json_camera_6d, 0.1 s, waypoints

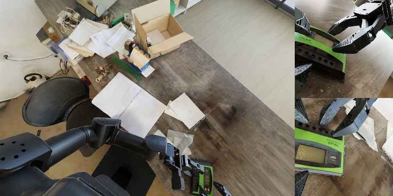R 313 464 658, -34 -29 90, 93 4 36, 92. L 275 425 659, 69 62 37, -71 49 51, 59. Camera 813, 0 -31 -95
{"right": {"position": [0.313, 0.464, 0.658], "rotation": [0.137, -0.957, -0.257, 0.931, 0.036, 0.363], "gripper": 0.092}, "left": {"position": [0.275, 0.425, 0.659], "rotation": [-0.139, 0.611, -0.779, -0.710, 0.487, 0.509], "gripper": 0.059}}

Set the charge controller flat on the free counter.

{"right": {"position": [0.313, 0.464, 0.658], "rotation": [0.137, -0.956, -0.260, 0.924, 0.029, 0.381], "gripper": 0.089}, "left": {"position": [0.273, 0.424, 0.657], "rotation": [-0.147, 0.611, -0.778, -0.704, 0.488, 0.516], "gripper": 0.057}}
